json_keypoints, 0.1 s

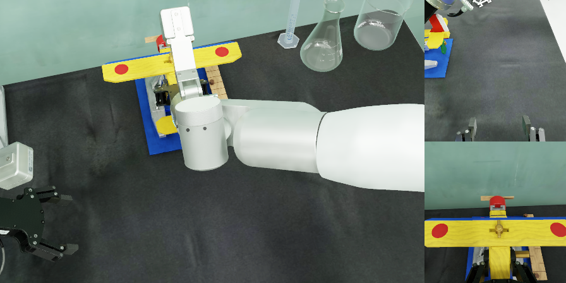R 655 -7 106, 80 0 -60, 0 -100 0, 30. L 438 202 114, 2 -72 -69, -100 -2 0, 70. Camera 98 64 821, 51 -12 -85, -23 -97 0
{"right": {"points": [558.2, -7.6, 177.4, 654.6, 17.5, 105.9, 654.7, -32.4, 106.0]}, "left": {"points": [436.1, 288.2, 197.2, 393.1, 201.0, 113.7, 483.0, 202.7, 114.1]}}

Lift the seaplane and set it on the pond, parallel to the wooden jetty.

{"right": {"points": [559.8, -6.8, 176.5, 656.3, 3.1, 105.2, 656.3, -16.9, 105.2]}, "left": {"points": [435.9, 288.1, 197.2, 392.7, 201.0, 113.6, 483.1, 202.7, 114.0]}}
